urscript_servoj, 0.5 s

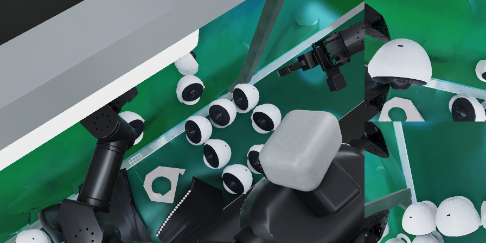R joints -79 -99 87 -116 53 -48 31, 363 -413 194, 37 13 -92, 11 98 18, 92. L joints -79 49 -78 -99 4 61 -77, 525 234 229, 8 -15 -98, -98 -20 -5, 77. Camera 109 274 1256, 28 -21 -94, -59 -80 0
servoj([-1.3728, -1.7271, 1.5188, -2.0193, 0.9258, -0.8328, 0.5441]) # right
rq_move(0) # right
servoj([-1.3868, 0.8502, -1.3545, -1.7352, 0.0658, 1.0723, -1.3393]) # left
rq_move(43) # left

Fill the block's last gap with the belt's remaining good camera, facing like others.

servoj([-1.4056, 0.7482, -1.4311, -1.9085, -0.0125, 0.7325, -1.4454]) # left
rq_move(156) # left
